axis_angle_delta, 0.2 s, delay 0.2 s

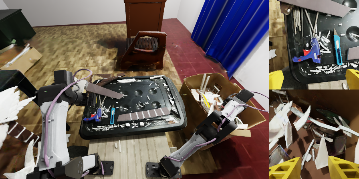R 374 -694 63, 41 -55 -73, -79 -61 1, 35. L 276 243 253, 49 0 -87, 2 -100 1, 79. Camera -58 -45 754, 64 3 -77, 3 -100 -2

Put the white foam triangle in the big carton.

right position: 1.1 10.8 0.9; rotation: 0.31 0.62 0.72 23.4; gripper: 3.1
left gripper: 8.0
